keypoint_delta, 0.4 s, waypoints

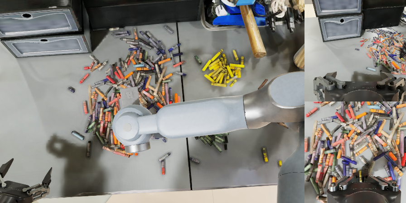R -52 1179 287, -4 97 25, 99 0 16, 6. L -309 1057 152, 20 58 79, 97 -2 -23, 103. Camera 1190, 0 96 29, 100 0 0

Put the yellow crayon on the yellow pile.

R500487500507500501494500499
